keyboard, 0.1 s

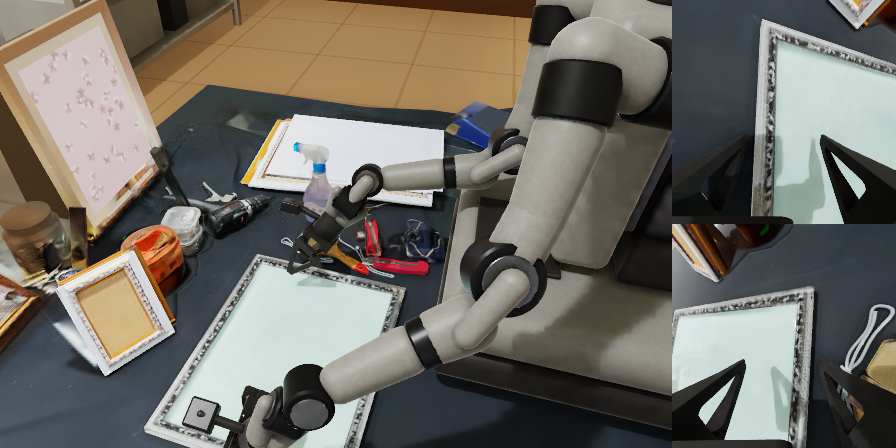R -84 771 794, -62 75 -22, 20 42 89, 89. L -158 788 407, -45 80 40, 28 -30 91, 89. Camera 814, 0 64 77, 100 0 0

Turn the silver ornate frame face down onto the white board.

R> d1 f1 L> f1
